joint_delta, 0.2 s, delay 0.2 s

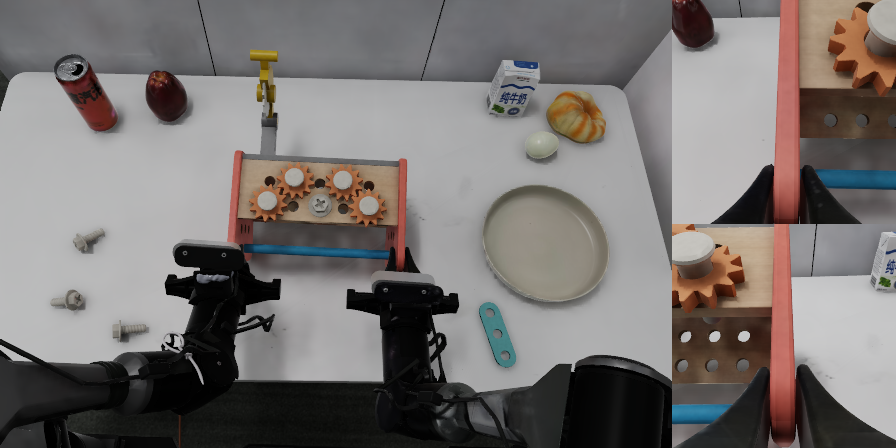R joints 75 103 -31 82 -68 -24, 271 -104 143, 96 -1 -29, -1 -100 0, 11. L joints -66 89 -30 -90 -52 43, 269 127 139, 84 0 -54, 0 -100 0, 11. Camera -2 -5 851, 41 -1 -91, 3 -100 3

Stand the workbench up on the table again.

R577506509589506506497 L411524550487453403497
